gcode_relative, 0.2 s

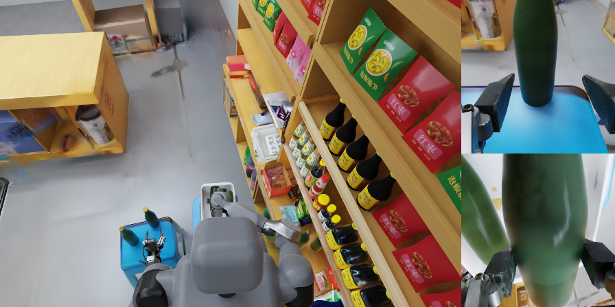R 539 57 98, 39 12 -91, -1 99 13, 60. L 372 398 91, 94 20 -29, 20 -98 -3, 67. Camera -122 7 1573, 56 -3 -82, -3 -100 2

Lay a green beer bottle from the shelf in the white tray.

T1 G91 G1 X0.3 Y3.6 Z-1.4 A-1.3 B0.1 C1.6 S41.7
T2 G91 G1 X-1.2 Y4.7 Z-0.9 A-1.3 B-0.2 C1.2 S66.6
